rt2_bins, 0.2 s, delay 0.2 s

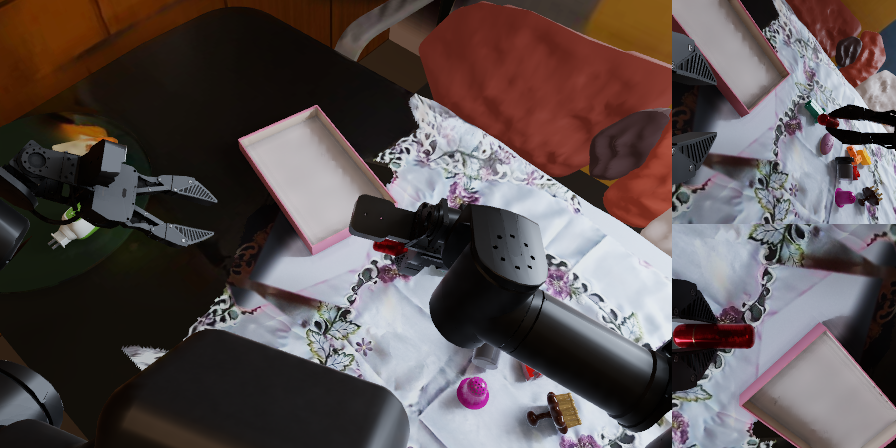R 489 -20 110, 31 27 -91, 93 9 34, 22. L 411 281 162, 42 -66 -63, -91 -29 -31, 46. Camera 25 -70 876, 52 19 -83, 34 -94 0

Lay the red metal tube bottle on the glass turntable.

0 120 146 131 138 122 118 255 132 106 131 132 123 109 147
